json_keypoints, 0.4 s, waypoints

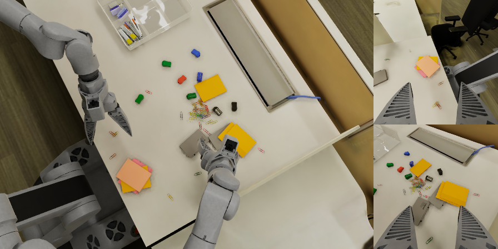R 566 -154 109, 28 39 -88, 66 -74 -13, 118. L 272 43 134, -16 -55 -82, -96 28 0, 119. Camera 364 -300 1330, 12 21 -97, 88 -48 0
{"right": {"points": [532.5, -201.3, 213.8, 520.1, -103.0, 117.3, 610.9, -204.9, 99.9]}, "left": {"points": [291.3, 109.1, 232.1, 204.9, 63.0, 133.8, 338.7, 23.6, 133.6]}}

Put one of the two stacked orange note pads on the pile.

{"right": {"points": [590.5, -205.2, 203.0, 609.0, -104.1, 109.6, 660.9, -231.7, 86.3]}, "left": {"points": [291.4, 109.1, 232.0, 204.7, 63.0, 133.7, 339.0, 23.4, 133.6]}}
